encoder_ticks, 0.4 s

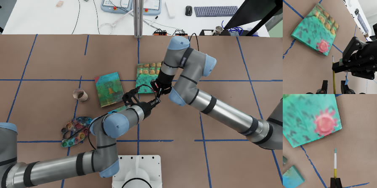R joints 42 -48 88 -101 142 73, 436 -117 140, -40 15 -91, -36 -93 0, 5. L joints -15 -131 -93 -132 -76 -107, 385 -94 167, 47 -56 -69, 28 -64 71, 32. Camera 194 -4 829, 34 -2 -94, -1 -100 2
2526,1501,3045,899,3662,2877,5,1878,562,992,543,1187,831,32

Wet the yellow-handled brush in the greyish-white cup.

2526,1501,3045,899,3662,2877,0,1875,555,1007,534,1186,832,32
